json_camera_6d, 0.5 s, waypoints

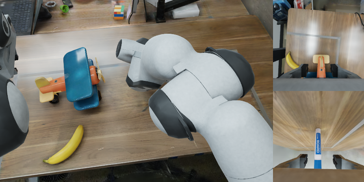R 180 -108 1030, 87 17 46, -13 -83 55, 54. L -409 -91 819, 1 57 82, -23 -80 56, 50. Camera 882, 0 -57 -82
{"right": {"position": [0.180, -0.108, 1.030], "rotation": [-0.478, 0.537, 0.695, -0.128, -0.826, 0.549], "gripper": 0.054}, "left": {"position": [-0.409, -0.091, 0.819], "rotation": [-0.974, 0.190, -0.125, -0.227, -0.800, 0.556], "gripper": 0.050}}

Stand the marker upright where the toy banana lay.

{"right": {"position": [0.150, -0.154, 0.945], "rotation": [-0.495, 0.546, 0.676, -0.124, -0.814, 0.567], "gripper": 0.054}, "left": {"position": [-0.409, -0.090, 0.818], "rotation": [-0.974, 0.188, -0.129, -0.228, -0.799, 0.556], "gripper": 0.049}}
